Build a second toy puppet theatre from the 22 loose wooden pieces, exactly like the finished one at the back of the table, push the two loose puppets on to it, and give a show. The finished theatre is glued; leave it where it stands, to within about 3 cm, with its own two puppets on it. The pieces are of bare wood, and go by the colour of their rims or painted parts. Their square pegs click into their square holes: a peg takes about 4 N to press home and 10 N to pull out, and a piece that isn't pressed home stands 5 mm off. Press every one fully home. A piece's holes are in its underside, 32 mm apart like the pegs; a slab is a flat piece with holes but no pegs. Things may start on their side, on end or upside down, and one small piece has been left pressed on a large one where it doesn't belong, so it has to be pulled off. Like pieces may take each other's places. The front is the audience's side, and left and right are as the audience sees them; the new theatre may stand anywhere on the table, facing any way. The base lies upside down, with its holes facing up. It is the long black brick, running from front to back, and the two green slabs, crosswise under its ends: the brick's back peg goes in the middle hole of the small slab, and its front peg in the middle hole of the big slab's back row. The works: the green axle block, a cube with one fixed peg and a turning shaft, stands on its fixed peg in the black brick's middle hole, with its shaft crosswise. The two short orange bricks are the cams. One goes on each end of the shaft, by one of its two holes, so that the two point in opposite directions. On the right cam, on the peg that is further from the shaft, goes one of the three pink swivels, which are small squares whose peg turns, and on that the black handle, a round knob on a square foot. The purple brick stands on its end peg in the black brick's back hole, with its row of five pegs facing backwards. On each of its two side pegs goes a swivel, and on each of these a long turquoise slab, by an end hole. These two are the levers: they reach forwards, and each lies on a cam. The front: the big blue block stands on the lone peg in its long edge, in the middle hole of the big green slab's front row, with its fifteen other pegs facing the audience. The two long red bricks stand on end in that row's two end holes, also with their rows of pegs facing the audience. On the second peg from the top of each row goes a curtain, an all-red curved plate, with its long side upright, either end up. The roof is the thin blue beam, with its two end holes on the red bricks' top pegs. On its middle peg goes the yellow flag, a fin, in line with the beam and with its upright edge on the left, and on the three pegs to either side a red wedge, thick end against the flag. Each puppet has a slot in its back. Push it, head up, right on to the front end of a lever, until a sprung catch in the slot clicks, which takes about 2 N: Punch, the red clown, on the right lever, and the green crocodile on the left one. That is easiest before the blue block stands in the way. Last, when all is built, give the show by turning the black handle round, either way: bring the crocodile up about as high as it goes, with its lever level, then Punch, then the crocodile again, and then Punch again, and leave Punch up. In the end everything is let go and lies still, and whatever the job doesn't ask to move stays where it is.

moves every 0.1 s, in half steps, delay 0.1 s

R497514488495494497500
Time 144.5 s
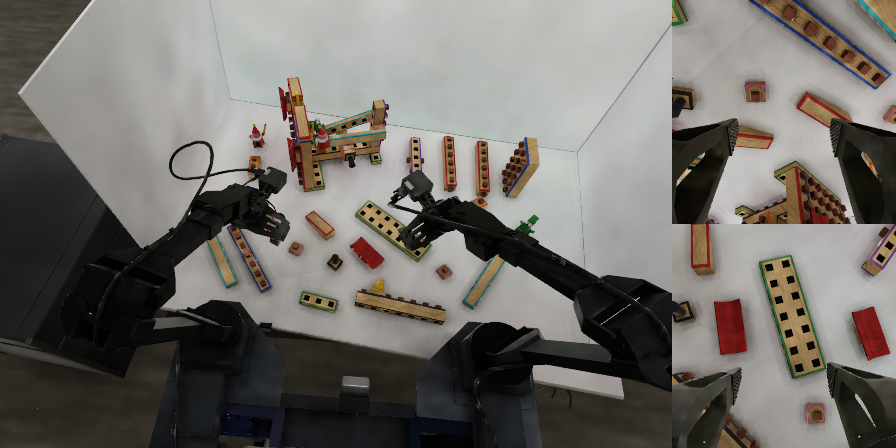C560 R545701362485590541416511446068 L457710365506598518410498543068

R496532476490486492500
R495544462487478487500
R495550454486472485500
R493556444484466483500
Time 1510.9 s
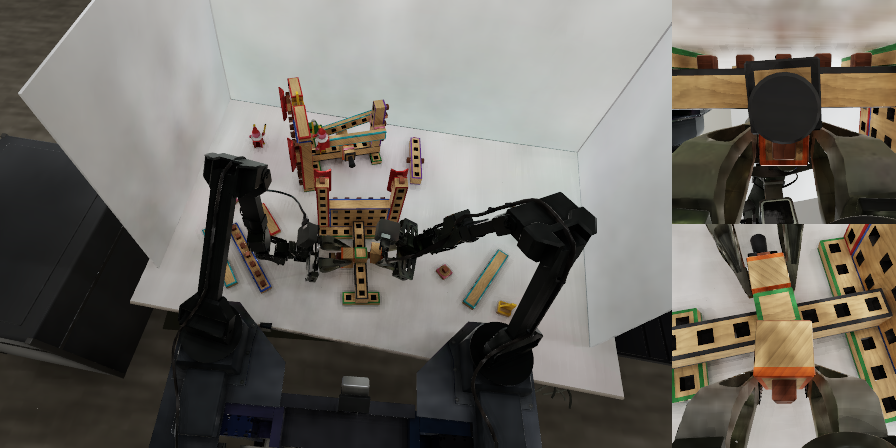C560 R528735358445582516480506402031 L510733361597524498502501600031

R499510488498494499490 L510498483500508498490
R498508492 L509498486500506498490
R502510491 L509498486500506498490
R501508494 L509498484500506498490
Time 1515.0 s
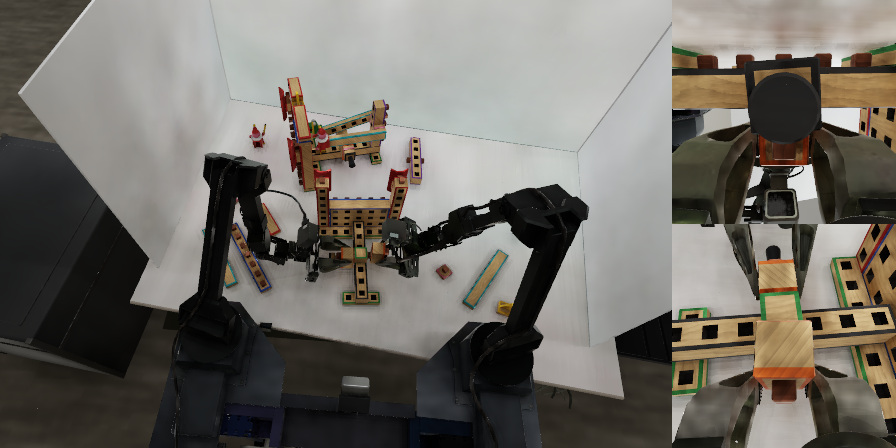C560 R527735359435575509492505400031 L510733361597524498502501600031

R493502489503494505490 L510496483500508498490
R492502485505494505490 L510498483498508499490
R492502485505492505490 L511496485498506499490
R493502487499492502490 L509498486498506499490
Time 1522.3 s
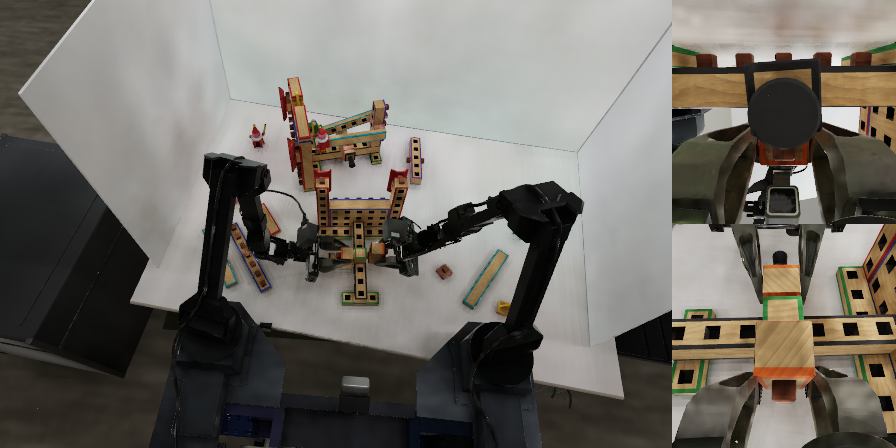C560 R526736359432573505497503400031 L510733361597524498502501600031

R433478477504482509490 L539492458501520496490
R434480474506478509490 L539492458501520496490
R434480474508476508490 L538494458501520496490
R434480474509476510490 L538494458501520496490
R434480472504480507490 L538494458501520496490
R436482474497486505490 L539494458501520496490
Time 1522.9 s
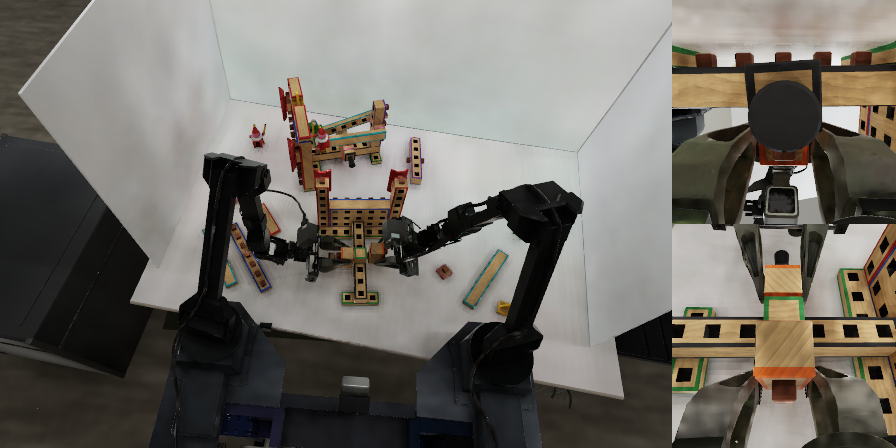C560 R526736359432573505499505400031 L510733361597524498502501600031

R436480474494490501490 L538496458501520498490
R437482469492492502490 L538494458501520496490
R446486471496490507490 L538494458503520495490
R500500500500500500490 L500500500500500500490
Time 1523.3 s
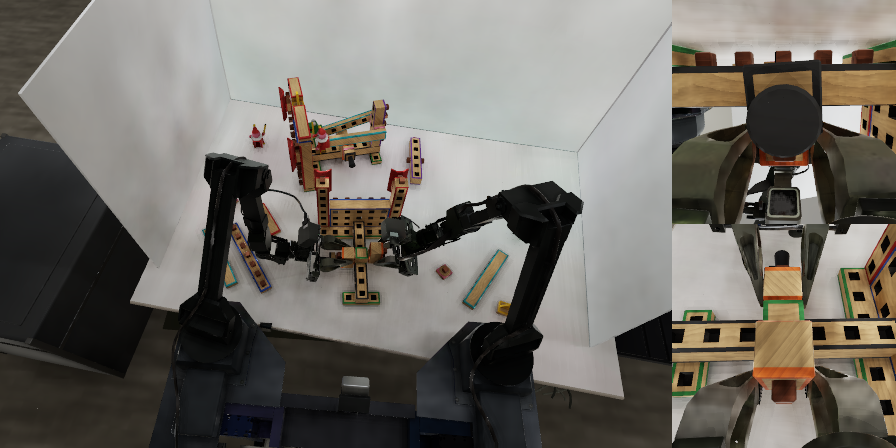C560 R526736359432573504498503400031 L511732361597523498502500600031

R500500500 L500500500
R495498497 L503500493
R495498497 L503500495
R485494489499496502490 L508498492502504500490
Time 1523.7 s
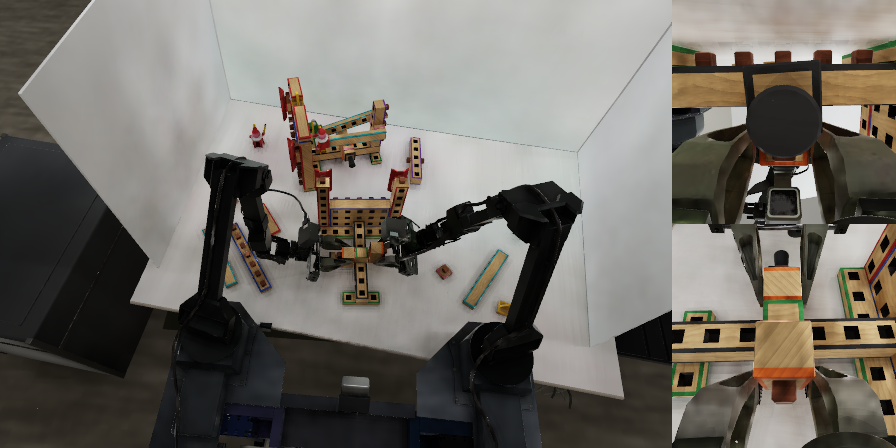C560 R526736359432573504498503400031 L511732361597523498502500600031

R476492485499492504490 L516496488501508498490
R476492485499492504490 L515496486501508498490
R466490479499490504490 L520494479501510498490
R456484477499486506490 L525492476503512497490
R449482475502484508490 L531490472503514495490
R439480467500482508490 L535490467505516495490
R439480469502478510490 L535490467503516495490
R442480472504478509490 L535488467503516495490
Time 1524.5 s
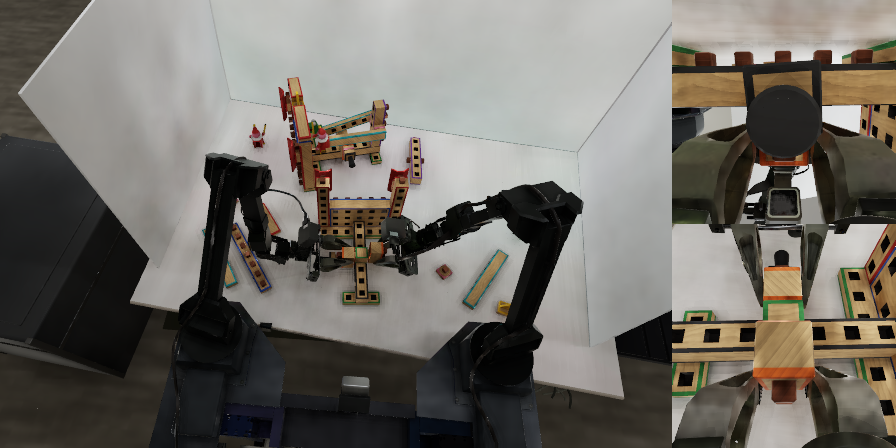C560 R526736359432574504498503400031 L511732361597523498502500600031

R443482468504476509490 L535490465503518495490
R441480469504476509490 L535490467505516495490
R442480470502478508490 L536488469505516495490
R442480470497484505490 L535490467503518495490
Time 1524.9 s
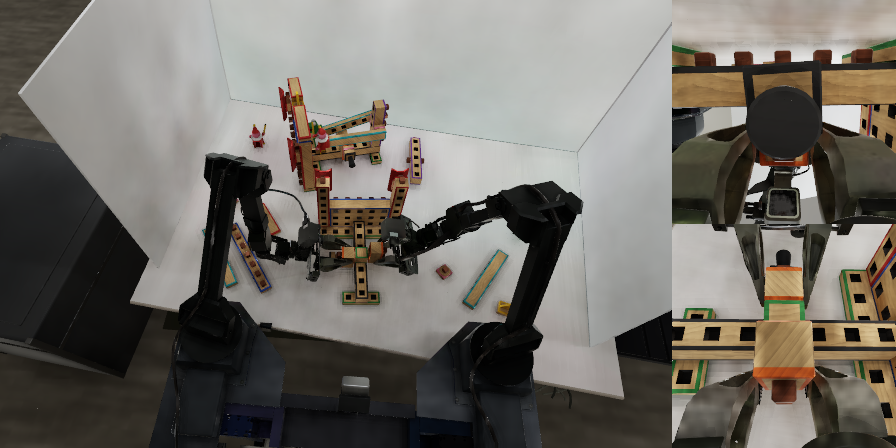C560 R526736360433574503500505400031 L511732361597523498502500600031

R442478470495486503490 L535490467503516495490
R443478468492488502490 L535490467503516495490
R445482468497488505490 L535490465503518497490
R448486461500490508490 L535490465503518495490
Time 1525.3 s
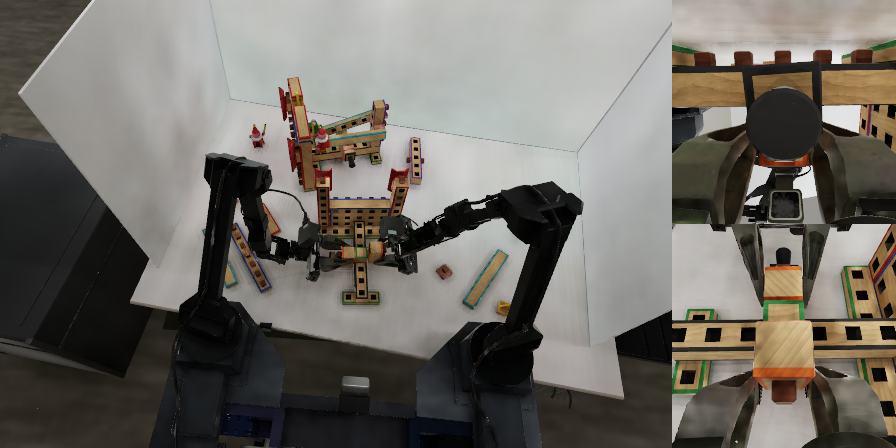C560 R526735359434575501499501400031 L511732361597523498502501600031

R448486461501492512490 L535490467505518495490
R448486463501494514490 L536490469505516497490
R451488464499488513490 L535490467503516495490
R449488467497484513490 L535490467503516495490
